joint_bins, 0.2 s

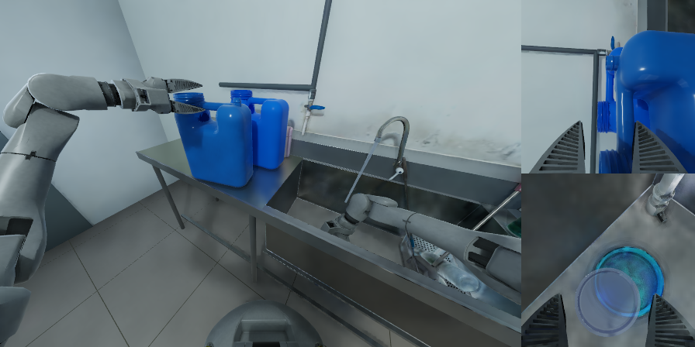R joints -16 -59 -56 -79 -4 2 69, 447 -290 77, -6 30 -95, 98 19 0, 119. L joints 17 54 -8 -96 6 -26 -56, 668 255 742, 77 -63 -10, -10 4 -99, 71. Base. Camera 47 24 806, 84 -1 -55, 0 -100 1

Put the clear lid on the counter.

128 133 126 137 126 133 125 255 128 128 128 128 128 128 128 153 128 128 128
